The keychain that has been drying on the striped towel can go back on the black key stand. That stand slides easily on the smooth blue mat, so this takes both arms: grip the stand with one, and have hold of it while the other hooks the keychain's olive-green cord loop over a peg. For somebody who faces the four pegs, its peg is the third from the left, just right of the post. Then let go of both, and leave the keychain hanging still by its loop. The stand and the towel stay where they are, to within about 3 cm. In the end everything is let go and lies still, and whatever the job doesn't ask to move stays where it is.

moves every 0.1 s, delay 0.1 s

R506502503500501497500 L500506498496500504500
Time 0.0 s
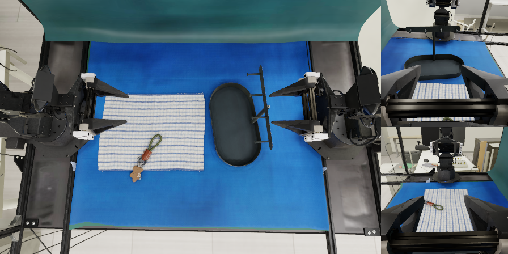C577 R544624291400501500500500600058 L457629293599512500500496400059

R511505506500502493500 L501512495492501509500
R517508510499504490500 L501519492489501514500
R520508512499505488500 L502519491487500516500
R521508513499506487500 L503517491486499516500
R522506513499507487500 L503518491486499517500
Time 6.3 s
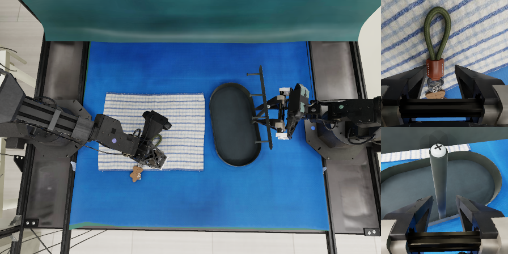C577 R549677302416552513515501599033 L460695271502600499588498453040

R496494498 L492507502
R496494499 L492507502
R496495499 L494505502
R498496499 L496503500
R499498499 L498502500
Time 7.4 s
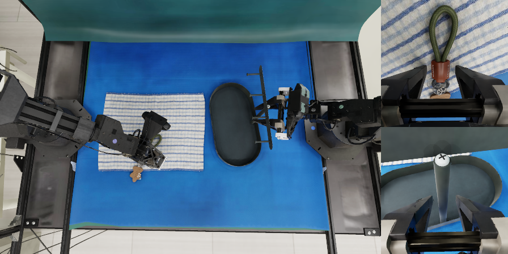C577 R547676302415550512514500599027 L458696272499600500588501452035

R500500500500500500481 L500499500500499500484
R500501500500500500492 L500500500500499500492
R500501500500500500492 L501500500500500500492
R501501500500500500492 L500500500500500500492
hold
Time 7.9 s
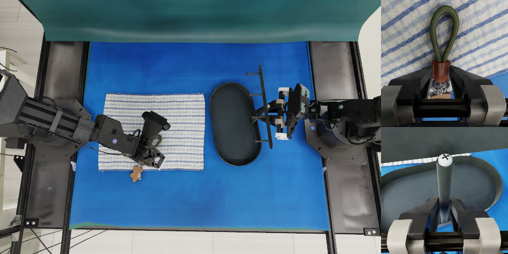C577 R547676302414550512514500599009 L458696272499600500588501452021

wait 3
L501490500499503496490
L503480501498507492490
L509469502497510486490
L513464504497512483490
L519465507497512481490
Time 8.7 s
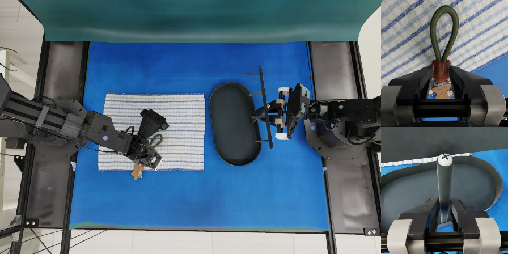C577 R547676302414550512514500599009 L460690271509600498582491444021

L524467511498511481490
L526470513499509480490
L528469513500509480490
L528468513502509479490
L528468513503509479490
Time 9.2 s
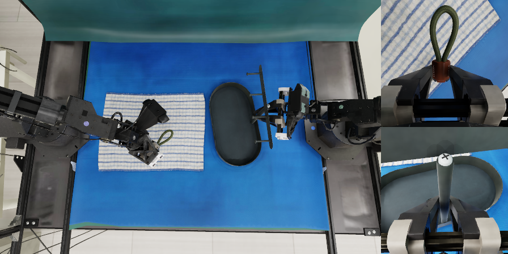C577 R547676302414550512514500599009 L468678274533594492567471431021

L529470513504509478490
L529471514505509478490
L531475515506508478490
L532478515507507479490
L533483516508506479490
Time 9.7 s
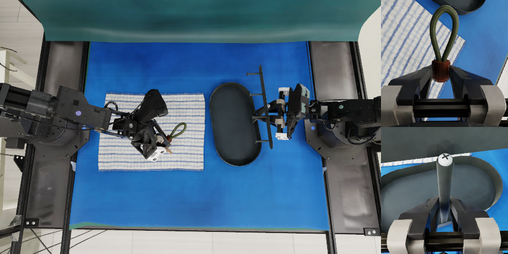C577 R547676302414550512514500599009 L481666279560579491541459419021

L533488516509506480490
L534491517510505480490
L534491517510504480490
L533491518511504480490
L533491518512505480490
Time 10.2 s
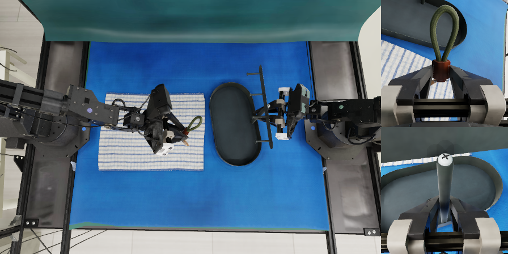C577 R547676302414550512514500599009 L494662285580560494521463409021

L534490517513504480490
L534489517514503480490
L538488515514502479490
L542488516514502478490
L542492513512501480490
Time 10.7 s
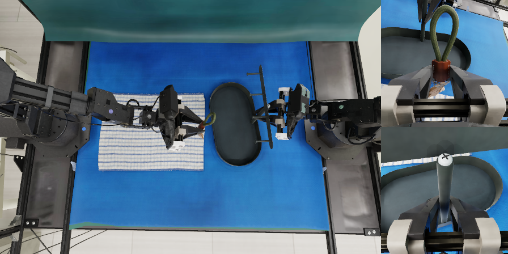C577 R547676302414550512514500599009 L507662289592538497506479402021

L539494511510501483490
L533495508508500486490
L526494508507500489490
L522493507505499491490
L519493508504499492490
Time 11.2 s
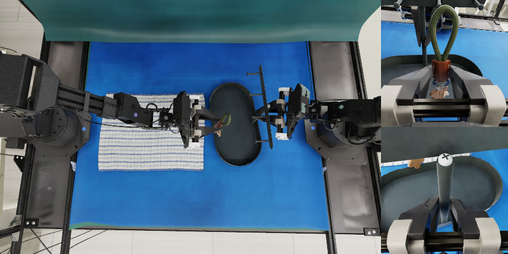C577 R547676302414550512514500599009 L520665291597522498500493400021

L517492508503499492490
L515491507503499492490
L514490507503499493490
L513491507503499494490
L513490507503499494490
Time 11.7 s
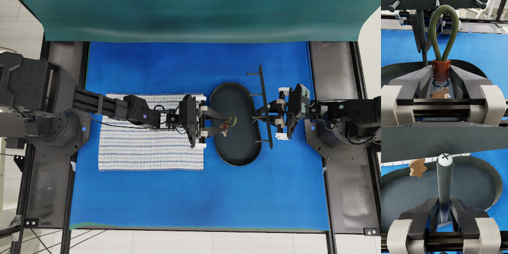C577 R547676302414550512514500599009 L525666291598517498499497400021

L512490507502499494490
L509489507501498494490
L507488506501498495490
L505488506501499496490
L505486506501499496490
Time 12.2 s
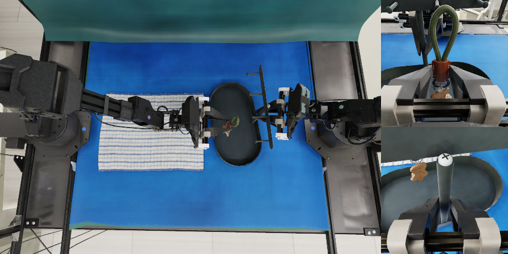C577 R547676302414550512514500599009 L527667292599515499499499400021

L505486505500499496490
L505487506500498496490
L504489506500499497490
L503492504
L501494502
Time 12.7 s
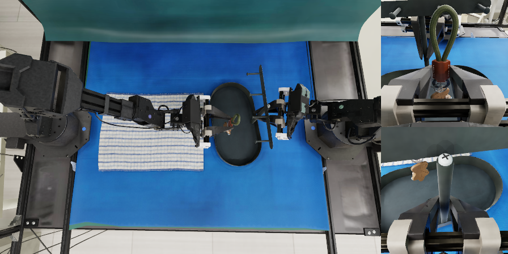C577 R547676302414550512514500599009 L528666293599513499499499400021

L501495500
L501496499
L500497499
L500497499
L500498499
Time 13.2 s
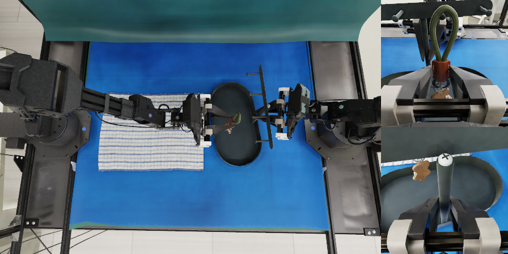C577 R547676302414550512514500599009 L528665293599512500500500400021

hold
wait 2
L506499500
L512500502
L519501503
L522506503
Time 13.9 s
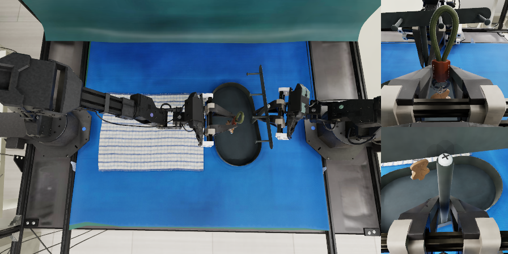C577 R547676302414550512514500599009 L531662293599510499499499400021

L515510504
L513510503
L513510503
L513511502
L511513503
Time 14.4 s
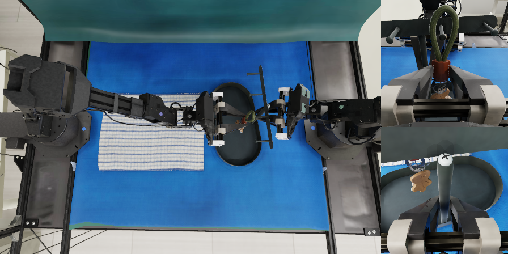C577 R547676302414550512514500599009 L537661293599510499499499400021

L509514503
L508515504
L505514503
L504514503
L503516503
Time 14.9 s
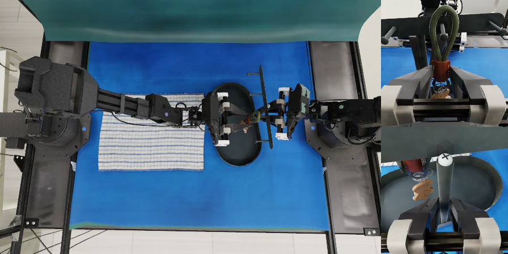C577 R547676302414550512514500599009 L541663294599510499499499400021

L502515503
L501512503
L501510503
L501509503
L500509503
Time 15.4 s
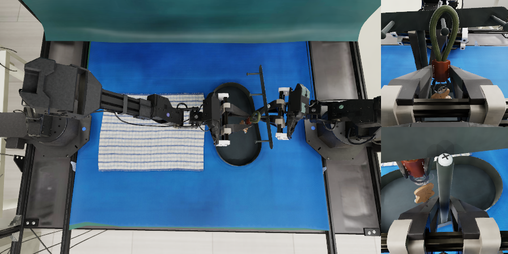C577 R547676302414550512514500599009 L541665294599511499499499400021

L500506502
L500503500
L500502500
hold
hold
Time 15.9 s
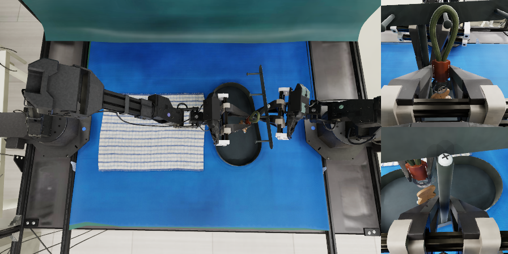C577 R547676302414550512514500599009 L541667294599512499499499400021

hold
L500501500500500500514
L500500500500500499513
L500500500500500499509
hold
hold
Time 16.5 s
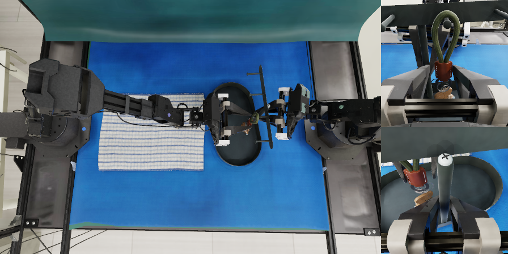C577 R547676302414550512514500599009 L541667294599511499499499400033

hold
R500500500500500500514 L491498499500500500509
R500500500500500500514 L481496499500500501509
R503500500500500499529 L469495498500500501506
R505497499500500500520 L465487498
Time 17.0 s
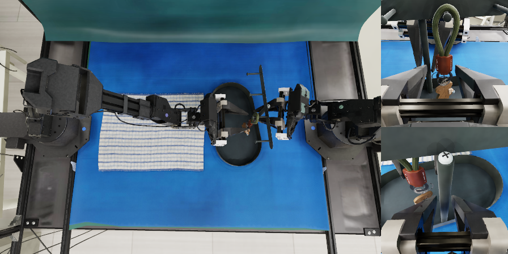C577 R548676302415551512514500599020 L539668294599512499499499400041

R505496499500500501511 L473489498
R510495499 L476491497
R513494499 L476493497
R514494498 L476493496
R512495499 L479494496
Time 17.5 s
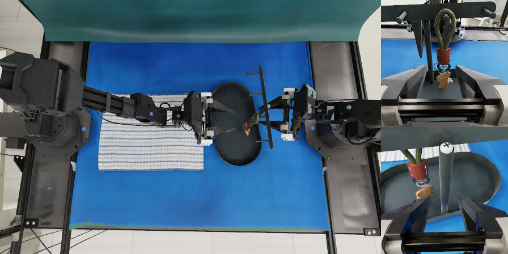C577 R551675301415551512513500599039 L529665295599511500500499400042

R511495499 L482496497
R509496499 L485497496
R508496499 L486497495
R507497499 L487497496
R508497499 L487498496
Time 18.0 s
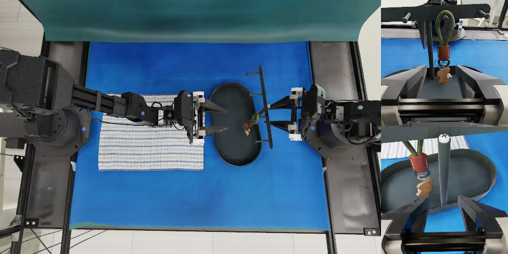C577 R556673301415550512514500599039 L523663295599511500500499400042

R507497498 L487498496
R505497498 L490498496
R502499499 L492499496
L494501496
L495500496
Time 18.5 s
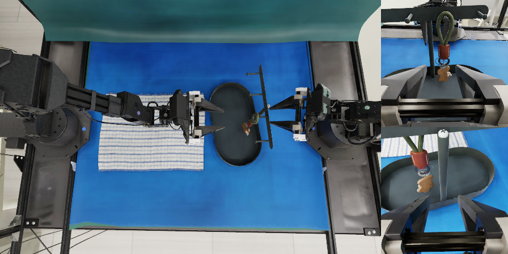C577 R559673300415550512514500599039 L520662295599511500500499400042

L495501496
R499498499 L495501496
R499498500 L496501496
L498500497
hold
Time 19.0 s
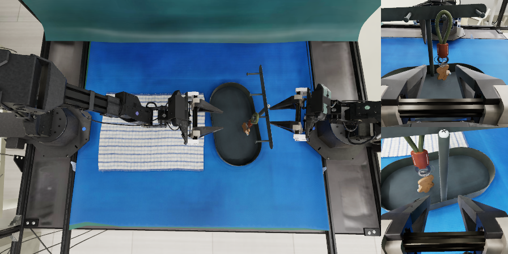C577 R559673300414550512514500599039 L519662294599511500500499400042

hold
hold
hold
hold
hold
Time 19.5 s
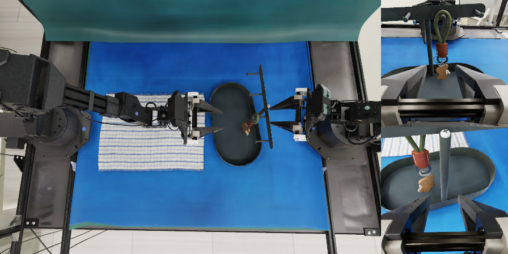C577 R559673300414550512514500599039 L519662294599511500500499400042

hold
hold
hold
hold
hold
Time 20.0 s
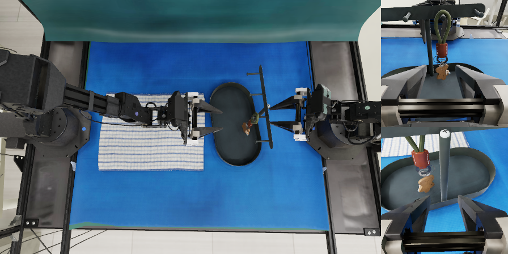C577 R559673300414550512514500599040 L519662294599511500500499400042

hold
hold
hold
hold
hold
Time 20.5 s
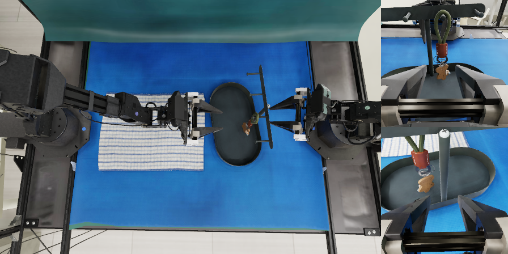C577 R559673300414550512514500599040 L519662294599511500500499400042

done
